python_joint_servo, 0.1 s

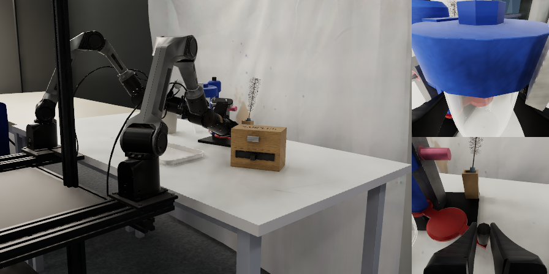R joints 20 124 -61 18 -37 -8, 504 -91 69, 89 24 -38, 25 -97 -2, 17. L joints -24 117 -57 33 -46 -17, 460 36 129, 70 -67 -25, -70 -71 -5, 85. Camera -523 -1103 349, 65 73 -20, 75 -66 0
right.servo_j([0.350, 2.165, -1.066, 0.307, -0.640, -0.147])
right.gripper.move(0.017)
left.servo_j([-0.416, 2.036, -0.993, 0.578, -0.796, -0.304])
left.gripper.move(0.085)

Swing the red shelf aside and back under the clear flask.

right.servo_j([0.423, 2.126, -0.949, 0.366, -0.701, -0.149])
right.gripper.move(0.000)
left.servo_j([-0.416, 2.034, -0.989, 0.568, -0.809, -0.302])
left.gripper.move(0.044)
